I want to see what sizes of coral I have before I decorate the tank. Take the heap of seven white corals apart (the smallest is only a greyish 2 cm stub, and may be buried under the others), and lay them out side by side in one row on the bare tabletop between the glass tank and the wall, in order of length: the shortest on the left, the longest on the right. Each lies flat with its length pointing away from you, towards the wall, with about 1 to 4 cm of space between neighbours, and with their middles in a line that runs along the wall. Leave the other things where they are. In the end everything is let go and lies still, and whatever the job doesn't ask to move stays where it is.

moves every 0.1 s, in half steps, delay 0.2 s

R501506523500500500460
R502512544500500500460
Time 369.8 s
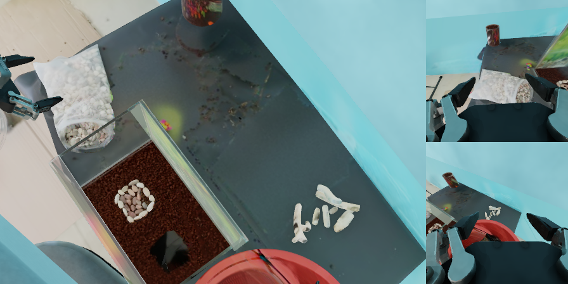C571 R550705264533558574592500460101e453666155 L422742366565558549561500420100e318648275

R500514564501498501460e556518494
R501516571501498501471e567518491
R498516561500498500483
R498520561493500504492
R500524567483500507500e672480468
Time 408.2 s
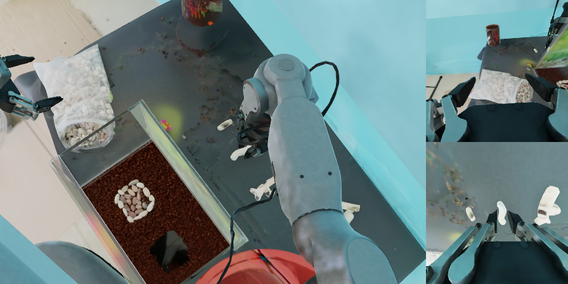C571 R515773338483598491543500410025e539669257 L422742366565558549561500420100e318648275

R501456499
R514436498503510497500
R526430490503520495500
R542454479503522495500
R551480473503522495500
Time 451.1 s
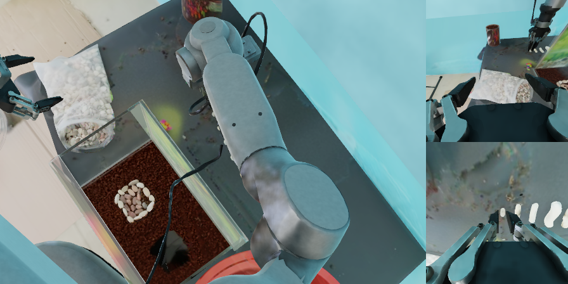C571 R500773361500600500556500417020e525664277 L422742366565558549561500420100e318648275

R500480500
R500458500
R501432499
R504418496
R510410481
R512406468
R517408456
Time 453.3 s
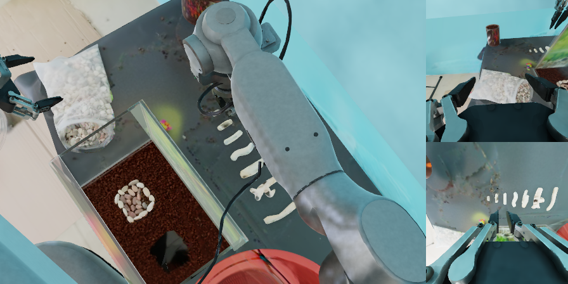C571 R505743349500600500556500417020e544655266 L422742366565558549561500420100e318648275

hold
hold
hold
hold
hold
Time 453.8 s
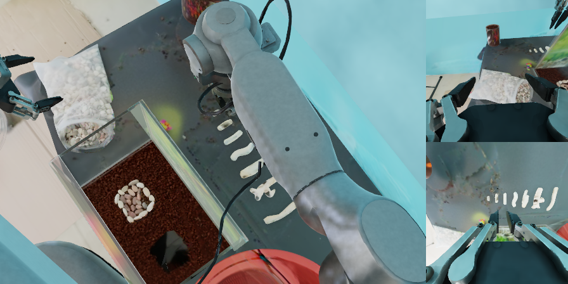C571 R505743349500600500556500417020e544655266 L422742366565558549561500420100e318648275

done
